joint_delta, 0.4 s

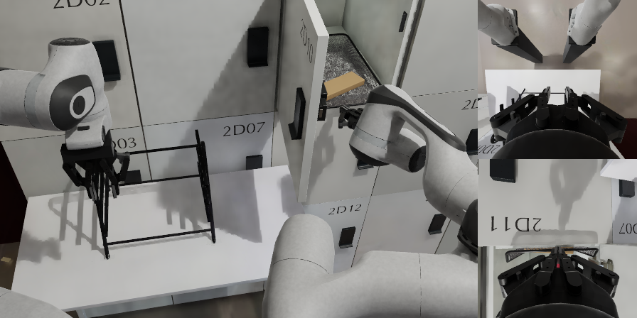R joints 67 -79 -94 -133 34 190 18, 583 -557 228, 95 17 -26, -17 98 0, 1. L joints -29 -33 4 -145 -2 103 110, 296 97 319, -16 1 -99, 0 100 1, 36. Camera -447 -60 1063, 72 -13 -68, -18 -98 0

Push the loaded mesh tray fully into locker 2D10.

R552510500546505505512499 L500500500500500500500501
